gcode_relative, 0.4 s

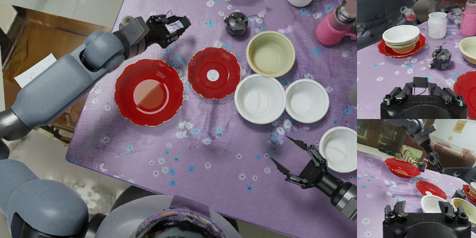R 318 -193 130, 40 85 -34, 89 -27 37, 68. L 591 163 90, 68 -47 -57, -62 -77 -11, 31. Camera 119 24 1186, 18 6 -98, 31 -95 0

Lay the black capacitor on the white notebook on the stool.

T1 G91 G1 X0.0 Y0.0 Z0.0 A0.0 B0.0 C0.0 S67.1
T2 G91 G1 X18.2 Y77.2 Z26.2 A-2.5 B-5.3 C-3.1 S0.0
